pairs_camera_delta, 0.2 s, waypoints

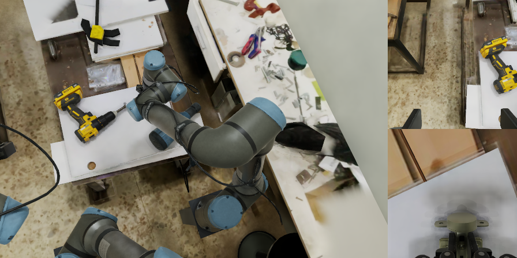R -198 -147 1257, -18 31 94, 98 13 14, 15. L -536 56 711, -33 -18 93, 92 -28 27, 88. Camera 1216, 18 -31 -94

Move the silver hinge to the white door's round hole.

R: position x=+4 y=-5 z=-25 rotation rx=+0.1 ry=-0.2 rz=-0.8 grip=-15
